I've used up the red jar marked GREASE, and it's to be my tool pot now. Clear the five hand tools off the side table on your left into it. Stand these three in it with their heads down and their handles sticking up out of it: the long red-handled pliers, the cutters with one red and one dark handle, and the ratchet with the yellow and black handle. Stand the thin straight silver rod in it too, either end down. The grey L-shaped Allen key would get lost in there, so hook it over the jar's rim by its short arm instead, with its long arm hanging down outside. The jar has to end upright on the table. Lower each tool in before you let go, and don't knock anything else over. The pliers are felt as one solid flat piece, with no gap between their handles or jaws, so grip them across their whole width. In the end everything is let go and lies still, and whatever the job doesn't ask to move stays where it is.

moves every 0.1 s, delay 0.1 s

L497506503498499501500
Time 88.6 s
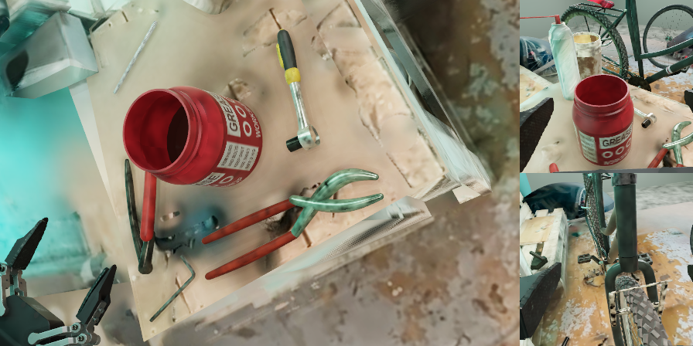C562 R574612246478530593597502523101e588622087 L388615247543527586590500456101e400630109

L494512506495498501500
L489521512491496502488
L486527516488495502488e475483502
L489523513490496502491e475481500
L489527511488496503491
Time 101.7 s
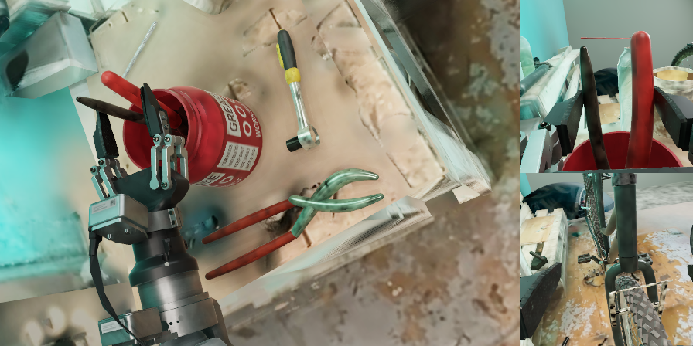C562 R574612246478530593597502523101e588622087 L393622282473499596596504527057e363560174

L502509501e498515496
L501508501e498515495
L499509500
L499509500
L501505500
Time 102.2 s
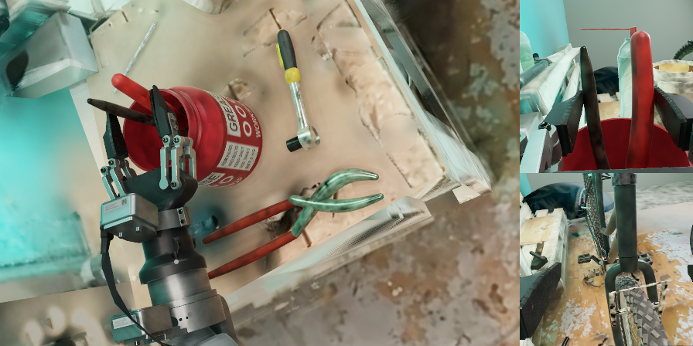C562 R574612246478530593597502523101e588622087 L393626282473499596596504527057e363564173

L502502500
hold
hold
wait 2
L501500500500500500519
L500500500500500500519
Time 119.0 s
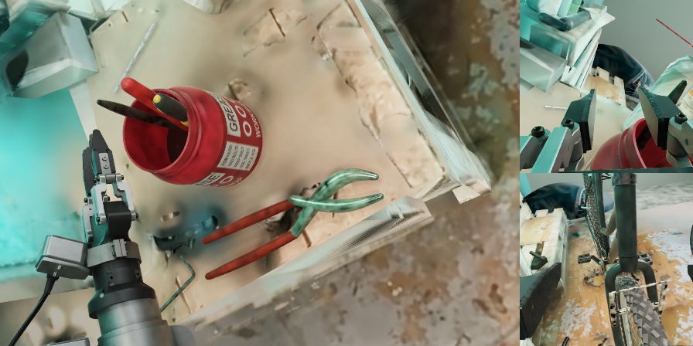C562 R574612246478530593597502523101e588622087 L375630272462517591575447541036e386622116

L481506509497490483500
L481507511497490483494
L482509513496491484500
L483510515496491484495
L483512515496490483500
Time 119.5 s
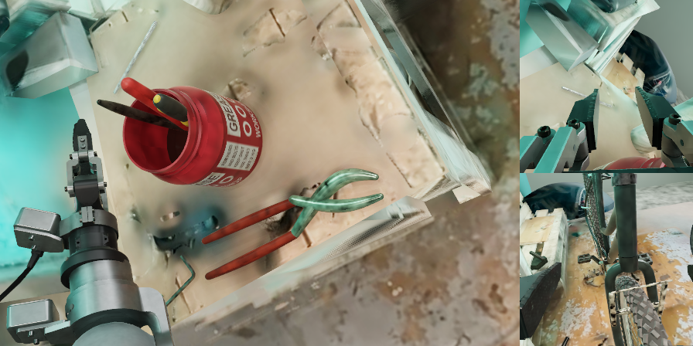C562 R574612246478530593597502523101e588622087 L367635276456536582548433556030e391630128

L484513515496490483495
L485513516496490483500
L486514516496490483500
L486515516496490484500
L486515516496489484500e514502542
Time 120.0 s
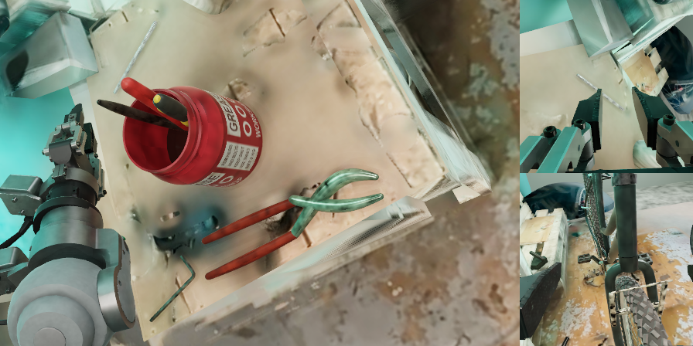C562 R574612246478530593597502523101e588622087 L360643282457556571516428567025e396634147

L487516516495489483500e514499543
L488517517495490482500
L487517516496490483500
L488518515495489483500
L490519515495489483500
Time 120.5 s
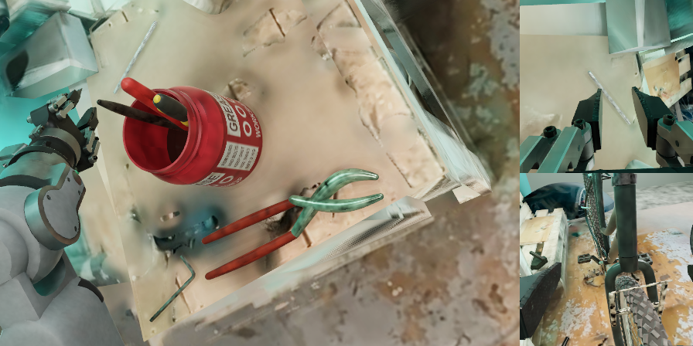C562 R574612246478530593597502523101e588622087 L354653289465575556480435574025e400630168

L491516514495490483500
L492516512494490482500
L493514511494490482500
L494512509495491484500
L496508505497494490500e493483515
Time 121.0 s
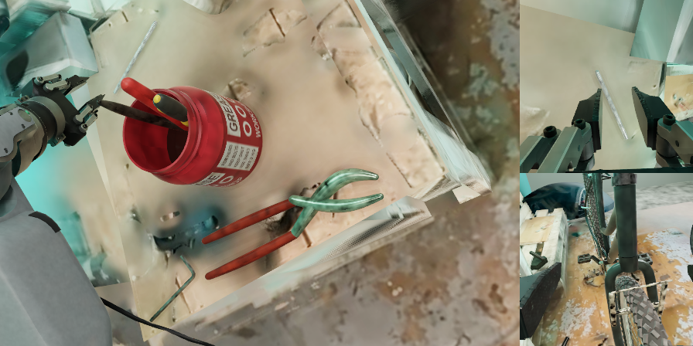C562 R574612246478530593597502523101e588622087 L350660295481588545451452573025e401621185

L497507503497494490500e492482514
L496508502496493489500
L497506504496494490500
L498506503495493488500
L499507502495491485500
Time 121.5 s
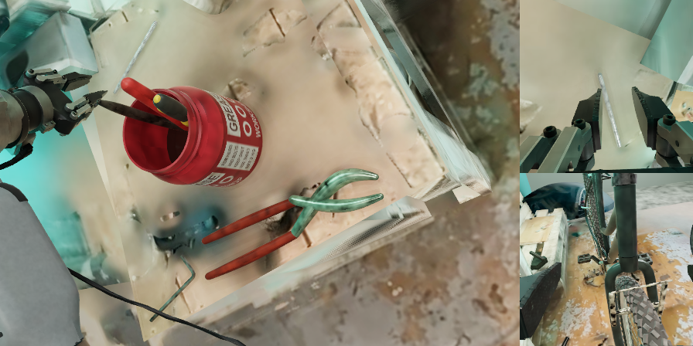C562 R574612246478530593597502523101e588622087 L349663296492592539438465570025e398612192

L498504501497494489500
L499504499496494488500
L502505499494492485500
L501501499496494490500
L501500500499498496500
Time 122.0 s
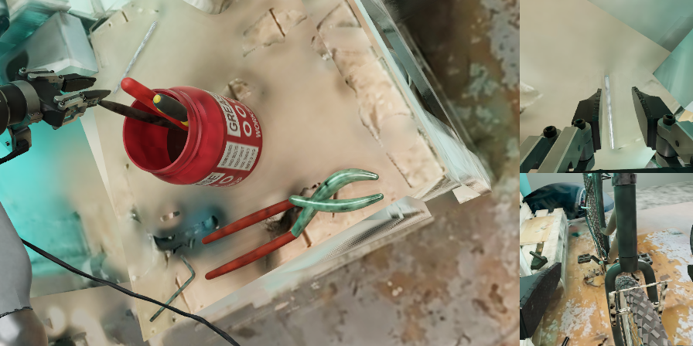C562 R574612246478530593597502523101e588622087 L348664296509594532423486562025e395598201

L502502500
hold
hold
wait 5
L501504500
L501506500
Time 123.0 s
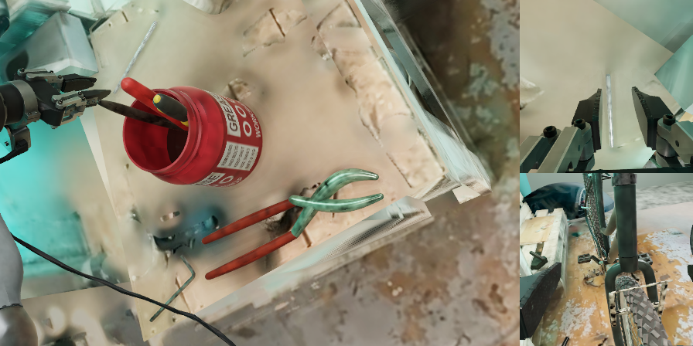C562 R574612246478530593597502523101e588622087 L349665296509594532423487562025e395596202

L502509499
L503510500
L503510500
L503509500
L503508500500501500500
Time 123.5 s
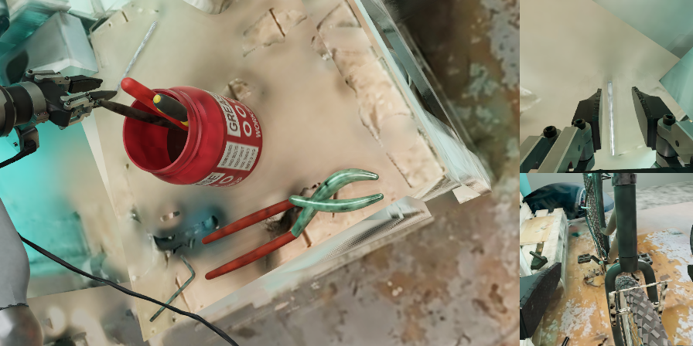C562 R574612246478530593597502523101e588622087 L349669296509594532423487562025e395596202

L503509499
L503510499
L503509500500501499500
L503508500
L502509498
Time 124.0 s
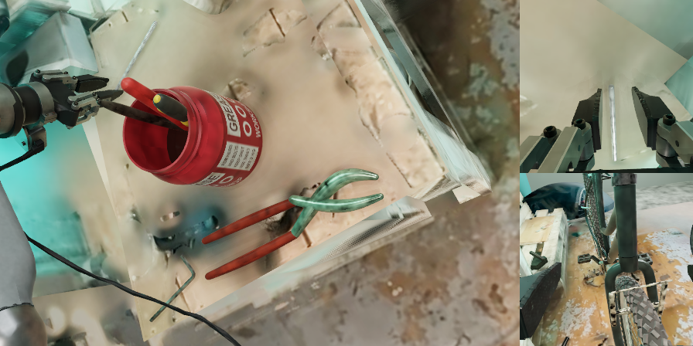C562 R574612246478530593597502523101e588622087 L350671297510594533424486563025e395596202

L500500500500500500500
L500500500
hold
hold
hold
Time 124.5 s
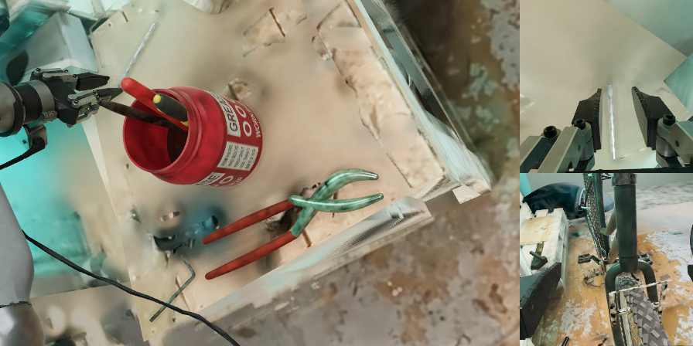C562 R574612246478530593597502523101e588622087 L350671298510594533423486563025e395596202

hold
L500501496
L500501493498501501500
L501501494
L501502497499500500491
L501504499500500500491
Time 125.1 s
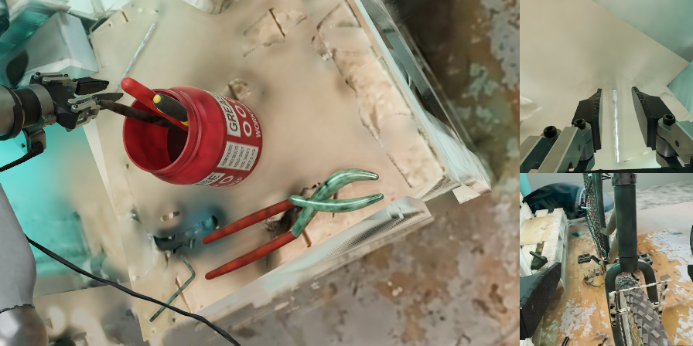C562 R574612246478530593597502523101e588622087 L350671296510594532424486564024e395597202

L501503500500500500478
L501503500499500499482
L502502500499500499490
L501501499e500501499
hold
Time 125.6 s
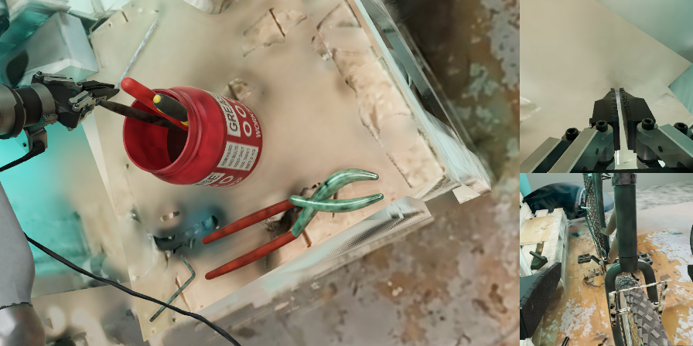C562 R574612246478530593597502523101e588622087 L350672296510594532424487563004e395596202

hold
hold
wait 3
L499497500501501503497
L499492501502502505497
L499481505504506510497
